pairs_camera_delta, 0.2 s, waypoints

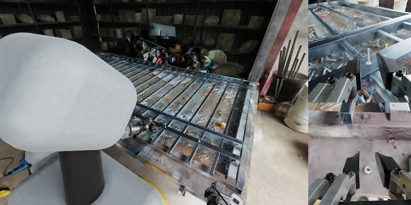R 306 433 720, 37 15 92, 88 25 -39, 25. L 59 164 1039, 87 -2 48, 43 48 -76, 22. Camera 807, 0 -84 -54

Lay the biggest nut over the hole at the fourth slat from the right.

R: position x=+0 y=+9 z=+3 rotation rx=-0.3 ry=+0.1 rz=+0.4 grip=+1 | L: position x=+0 y=+0 z=+0 grip=-2
